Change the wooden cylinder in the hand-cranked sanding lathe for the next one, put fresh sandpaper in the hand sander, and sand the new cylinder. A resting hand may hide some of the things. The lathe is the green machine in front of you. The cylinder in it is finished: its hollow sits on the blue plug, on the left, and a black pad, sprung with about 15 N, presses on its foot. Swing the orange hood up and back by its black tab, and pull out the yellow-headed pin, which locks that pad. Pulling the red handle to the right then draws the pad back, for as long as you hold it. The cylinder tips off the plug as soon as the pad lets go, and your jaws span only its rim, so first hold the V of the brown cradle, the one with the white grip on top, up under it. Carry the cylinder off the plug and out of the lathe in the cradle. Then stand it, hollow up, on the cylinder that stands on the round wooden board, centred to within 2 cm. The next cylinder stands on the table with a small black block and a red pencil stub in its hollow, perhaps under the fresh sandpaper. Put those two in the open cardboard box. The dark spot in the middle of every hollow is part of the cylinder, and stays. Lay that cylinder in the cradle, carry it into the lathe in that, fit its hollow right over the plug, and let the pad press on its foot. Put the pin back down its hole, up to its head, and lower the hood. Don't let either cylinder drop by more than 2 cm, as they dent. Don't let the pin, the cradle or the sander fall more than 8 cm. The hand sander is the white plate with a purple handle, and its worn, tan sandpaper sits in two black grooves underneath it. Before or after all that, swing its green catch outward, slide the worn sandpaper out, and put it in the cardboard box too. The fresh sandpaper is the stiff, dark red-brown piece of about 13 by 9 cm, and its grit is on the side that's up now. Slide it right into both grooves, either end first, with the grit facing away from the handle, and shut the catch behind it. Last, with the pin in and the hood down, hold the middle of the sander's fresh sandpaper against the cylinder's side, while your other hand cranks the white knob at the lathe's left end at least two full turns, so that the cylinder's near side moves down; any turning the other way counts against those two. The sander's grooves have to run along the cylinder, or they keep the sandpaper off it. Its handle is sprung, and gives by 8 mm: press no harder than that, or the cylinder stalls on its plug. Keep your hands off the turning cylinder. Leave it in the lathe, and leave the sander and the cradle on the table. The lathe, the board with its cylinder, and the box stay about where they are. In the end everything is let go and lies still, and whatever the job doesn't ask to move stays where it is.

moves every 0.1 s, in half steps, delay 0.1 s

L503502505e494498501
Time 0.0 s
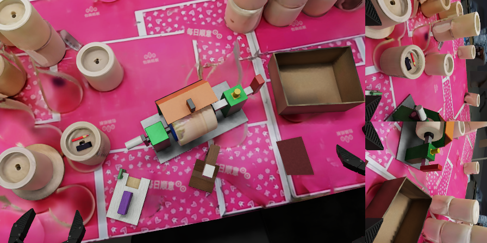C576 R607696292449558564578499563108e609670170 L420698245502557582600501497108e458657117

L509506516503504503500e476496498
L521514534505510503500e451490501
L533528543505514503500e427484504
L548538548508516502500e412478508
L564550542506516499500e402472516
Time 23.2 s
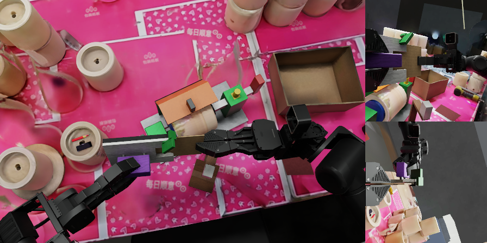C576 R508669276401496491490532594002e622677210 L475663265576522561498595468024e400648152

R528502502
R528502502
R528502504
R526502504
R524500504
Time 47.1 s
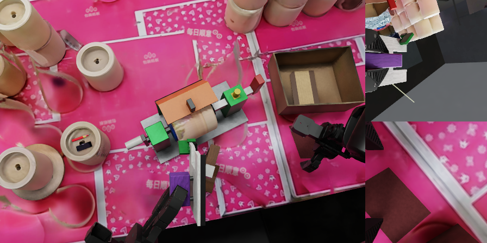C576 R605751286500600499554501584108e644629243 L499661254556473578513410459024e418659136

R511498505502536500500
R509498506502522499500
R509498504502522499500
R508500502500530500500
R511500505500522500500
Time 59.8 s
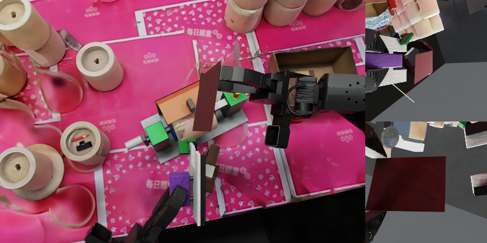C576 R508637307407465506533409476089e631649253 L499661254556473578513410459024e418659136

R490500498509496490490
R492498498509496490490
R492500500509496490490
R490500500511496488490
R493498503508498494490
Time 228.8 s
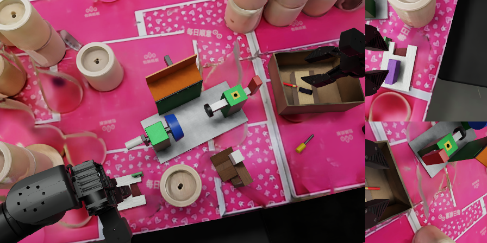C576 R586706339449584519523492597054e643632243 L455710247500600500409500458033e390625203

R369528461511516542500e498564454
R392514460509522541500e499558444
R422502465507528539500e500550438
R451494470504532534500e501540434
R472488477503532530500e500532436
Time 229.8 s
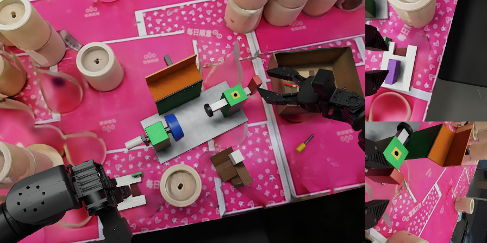C576 R559710332431555546552494585056e643648228 L455710247500600500409500458033e390625203

hold
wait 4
R501500496
R502500492
R502500490500502502500
R502500490
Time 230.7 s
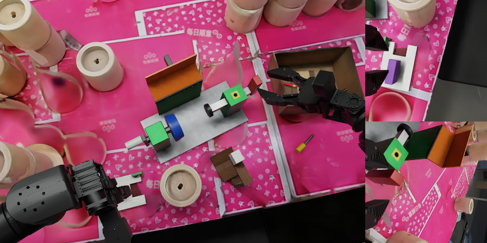C576 R559709331430555546552494585056e644648226 L455710247500600500409500458033e390625203

R502500490499502504500
R502500492
R502500492500502502500
R497498495499506504500
R495496497500508508500
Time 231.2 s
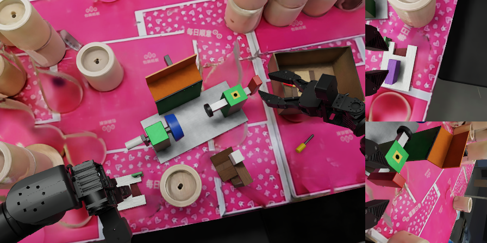C576 R559709330430553548554495584056e644648224 L455710247500600500409500458033e390625203

R493498496500508508500
R493498496500508508500
R491496496500506508500
R492498498498506508500
R492496500498508508500
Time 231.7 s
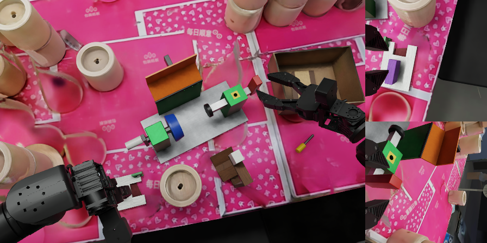C576 R558708329430548553560499580056e643651220 L455710247500600500409500458033e390625203

R494498499499504506500
R497502497
hold
hold
hold
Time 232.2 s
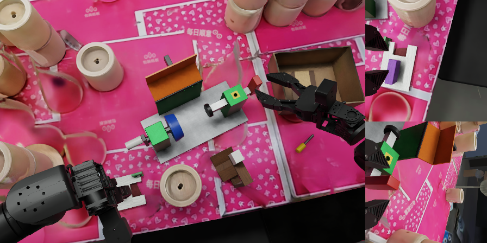C576 R557708329430547554561501579056e642653219 L455710247500600500409500458033e390624203

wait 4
L508490500
L514480501
L534454506
L547434509
L553424510
L551424510
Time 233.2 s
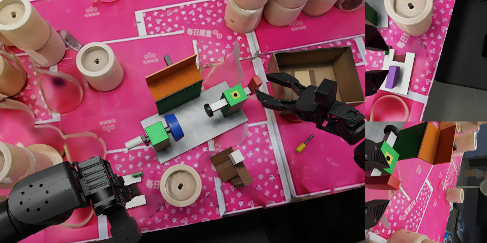C576 R557708329430547554561501579056e642653219 L463698248501600498409500458033e392621208

L537444509
L524464510
L511484505
L503494503
hold
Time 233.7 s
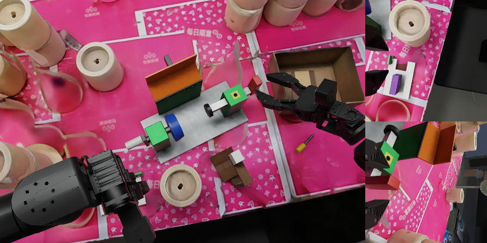C576 R557708329430547554561501579056e642653219 L469690249501600499409500458033e394618215

hold
L505506503501506502500e507502514
L518524512503514507500e519514541
L538548521506526512500e539532573
L566568526508536510500e560552594
L597580523509542506500e580572599
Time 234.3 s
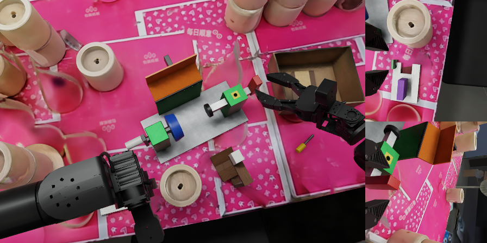C576 R557708329430547554561501579056e642653219 L476698254494600506403496474033e403624226

L620580514512542503500e595588594
L637572501513542499500e603594577
L638558489512536494500e600588556
L619540485508526492500e584572534
L576522483504516493500e552546516
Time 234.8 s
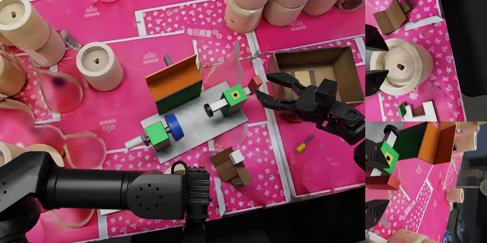C576 R557708329430547554561501579056e642653219 L505713256498598519400497505033e422641243

L532510493501506496500e521520505
L507502497
hold
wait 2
L502510500
L500518500
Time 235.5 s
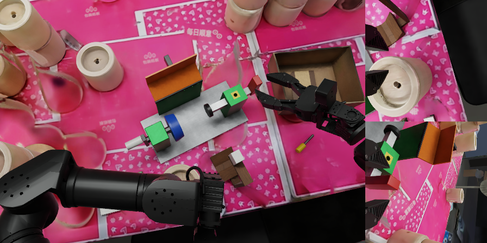C576 R557708329430547554561501579056e642653219 L511715255502598521400500510033e428646245

L498528500
L499530498e504486507
L498530500e504482509
L495522503
L498518501
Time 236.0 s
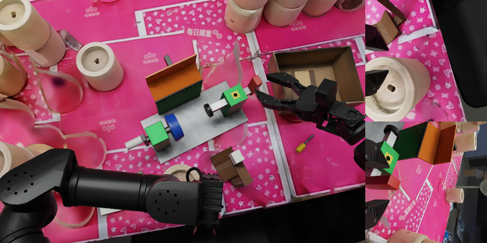C576 R557708329430547554561501579056e642653219 L511721255502598520400500510033e428645246

L500512500
L500512500
L500512500e504490507
L500514500e504488507
L498512501
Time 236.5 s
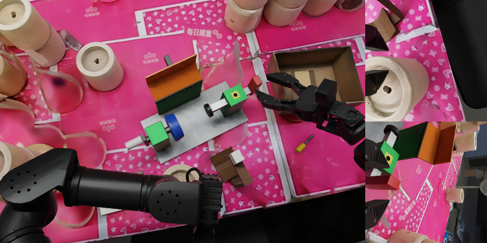C576 R557708329430547554561501579056e642653219 L511724255502598520400500510033e429645246

L498510501
L500506500
hold
L500502500500500500467
L500502500500500500467
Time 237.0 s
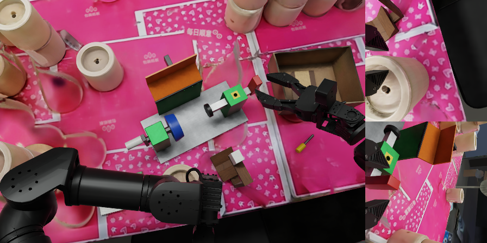C576 R557708329430547554561501579056e642653219 L511725255502598520400500510024e429644246

L500502500500500500476
L500502500500500500484
L500502500500500500484
L500502500500500500484
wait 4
L500494500
L500486500
L502466500
L501446506
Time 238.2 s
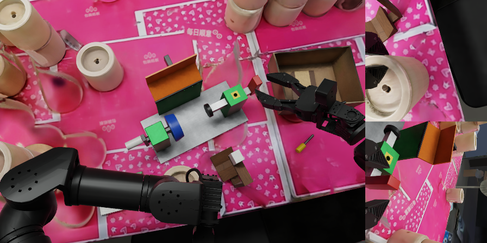C576 R557708329430547554561501579056e642653219 L511724254501598519400499510016e428644246

L499436512503498488490
L497438512503498480490
L493440513501498469490e427464462
L493442513500498463490e416468446
L486442515500496463490
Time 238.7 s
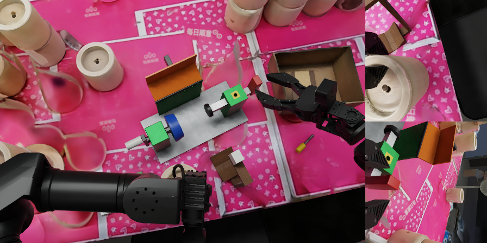C576 R557708329430547554561501579056e642653219 L510710255521596518402520508016e416637238

L489442514501496461490
L489446512501494461490
L489452514501494461490
L490462508503494462490
L488470507502492464490
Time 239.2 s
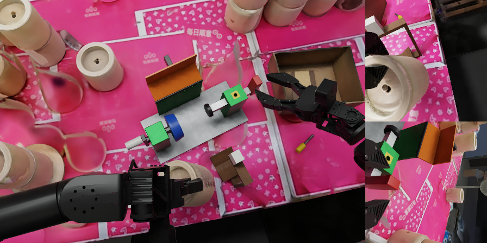C576 R557708329430547554561501579056e642653219 L508699257552583519415553504016e398634219

L489482504504490464490
L491490504504488464490
L488502499504486464490
L491510496506486464490
L490522491506484466490
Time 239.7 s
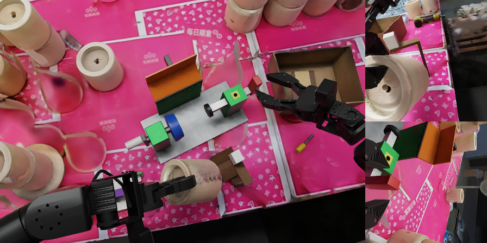C576 R557708329430547554561501579056e642653219 L504698258573561530436577499016e391635199

L492526490504482464490
L492530490504482464490
L490532491504480466490
L490532491506480466490
L490532489506482464490
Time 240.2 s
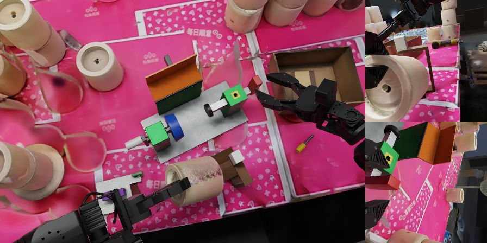C576 R557708329430547554561501579056e642653219 L502705257582534546463593497016e390639186

L490532491504484466490
L493528494504486472490
L497518495505488479490
L501510496505492481490
L501506496504494482490
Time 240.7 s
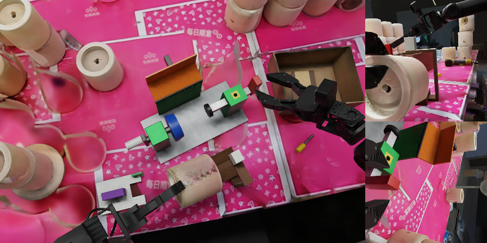C576 R557708329430547554561501579056e642653219 L499713256581514557485599497016e391644185

L500504500504494484490
L500502500503494486490
L502500500505494489490
L504496501504496491490
L504496499504498491490
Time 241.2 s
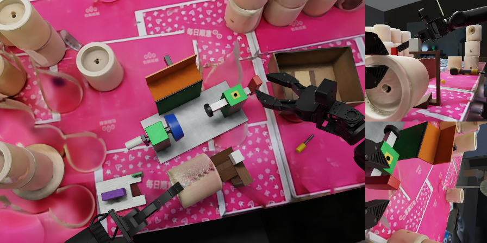C576 R557708329430547554561501579056e642653219 L498716255579507561493600498016e393648185

L504494501505498489490
L502496500502496490490
L504492501503498495490
L506488501
L507486504
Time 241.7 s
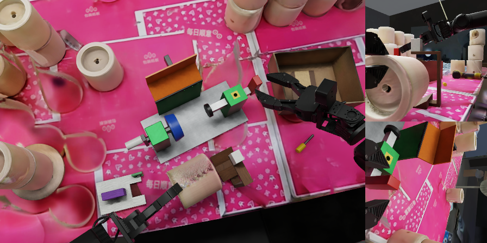C576 R557708329430547554561501579056e642653219 L498717255577503563498600498016e394651186

L505486503
L505486503
L505486503
L505486503
L505484503
L503488503
L503490503
L503490503
L503490503
L509494506
L514496509
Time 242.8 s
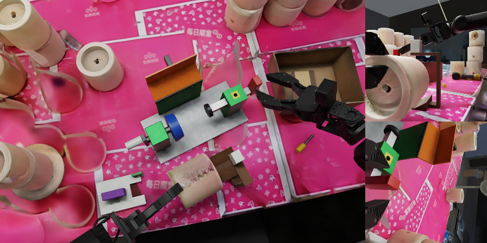C576 R557708329430547554561501579056e642653219 L498716255577501563499600499016e395652187

L530504519502502499490
L539512526
L552508531504500499490
L558504534
L564498535
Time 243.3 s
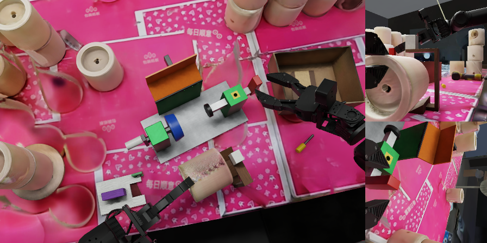C576 R557708329430547554561501579056e642653219 L509719261578501563499600501016e399659193

L564496535
L540496522
L535494518
L536498523
L540492524
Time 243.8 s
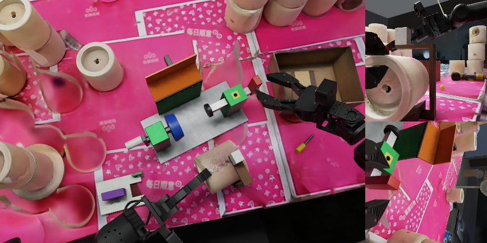C576 R557708329430547554561501579056e642653219 L520720266578501563499600501016e404665199

L523492516
L516496512
L518496512
L514494509
L506492508
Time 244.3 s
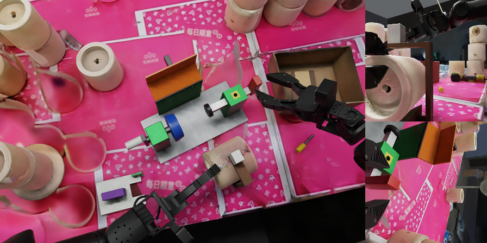C576 R557708329430547554561501579056e642653219 L526720269578500563499600501016e408668203

L501494504
L501498504
L501502504
L501504502
L503504503
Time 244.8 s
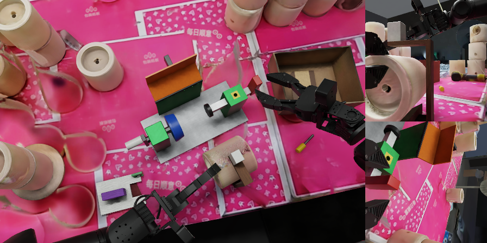C576 R557708329430547554561501579056e642653219 L525721269578501563499600501016e409669203

L504504501
L502504500
hold
L502502500
L502504500
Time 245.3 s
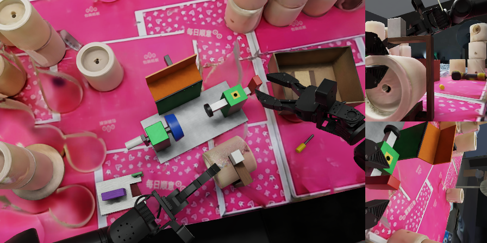C576 R557708329430547554561501579056e642653219 L525723270578500563499600501016e409670203

L502504500
hold
hold
hold
L500502500500500500520
L500502500500500500520
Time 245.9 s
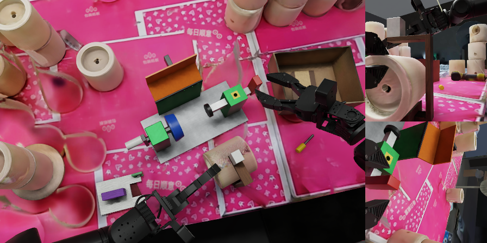C576 R557708329430547554561501579056e642653219 L526723269578499563500600502017e410670203

L500502502500500500518
L498506501498500501508
L496508499
L496508499
L496508499
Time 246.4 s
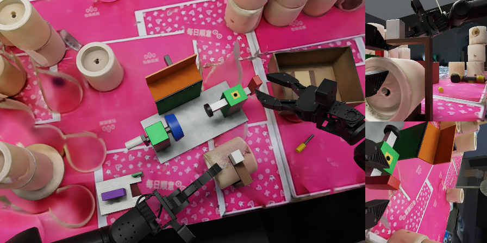C576 R557708329430547554561501579056e642653219 L526722270578498563501600502035e410670203

L496510501
L485510494
L476506490
L457500480
L447494471
L454474477496500501500
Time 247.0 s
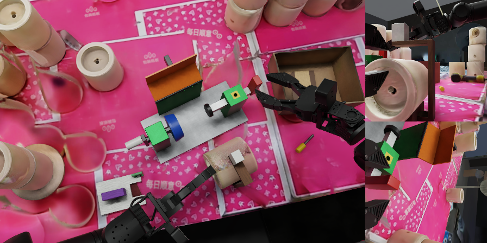C576 R557708329430547554561501579056e642653219 L519721266578498563500600502035e406666200

L469452483494500499500
L487446493485500492500
L498456500478500491500
L507468504472500489508
L511482507466498486508
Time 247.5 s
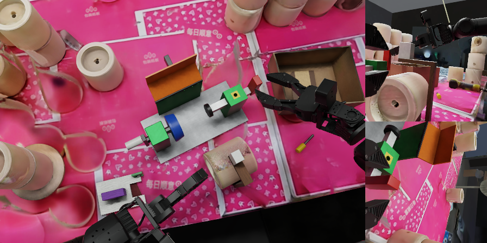C576 R557708329430547554561501579056e642653219 L516711265578504563507599485037e399659196

L513488507466498486510
L513490507466498486506
L513488507466500486507
L515488506466500486505
L515488508466498486506
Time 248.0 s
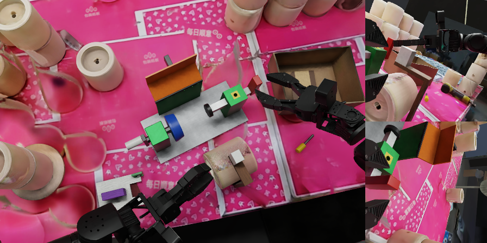C576 R557708329430547554561501579056e642653219 L519708267578513562521587455049e399657197

L515488506464498486505
L515488506467500484506
L515486506467500484505
L513490507466500486505
L515488508466500486500
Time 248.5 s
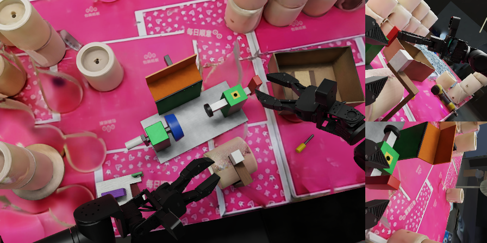C576 R557708329430547554561501579056e642653219 L523705268579521557533564431056e399657199

L515488506464500486500
L515488506466498486500
L515488506466498486500
L516488504467500484500
L515488508467500484500
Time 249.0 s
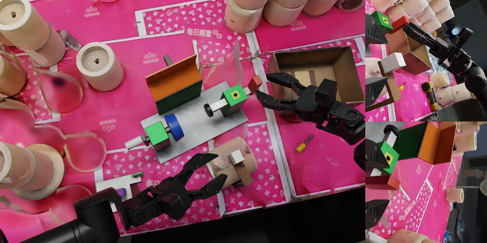C576 R557708329430547554561501579056e642653219 L527702270582527550541533415057e400658202

L513490507466498486500
L510492509468498488500
L513490505468500486500
L511492505478500491500
L505498503485500494500
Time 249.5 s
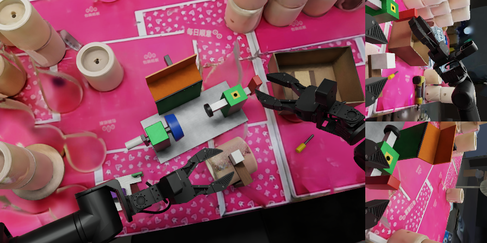C576 R557708329430547554561501579056e642653219 L530699271585530544545505411057e401658204

L502500500493502496500
hold
hold
hold
hold
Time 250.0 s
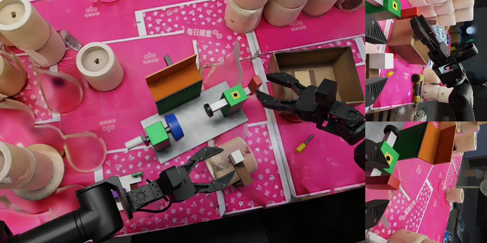C576 R557708329430547554561501579056e642653219 L530699272585530542544500410057e402659205

L504504501
L507508504
L519516508500498500500
L522522509
L519518505
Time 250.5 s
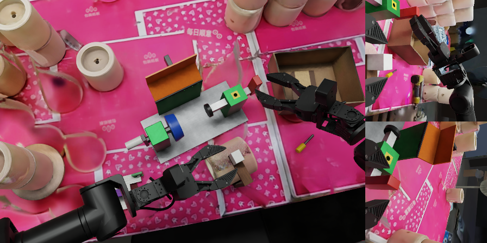C576 R557708329430547554561501579056e642653219 L533700273585530543545500411058e404660207

L513518505
L513518505
L514518503
L510514502
L508512502
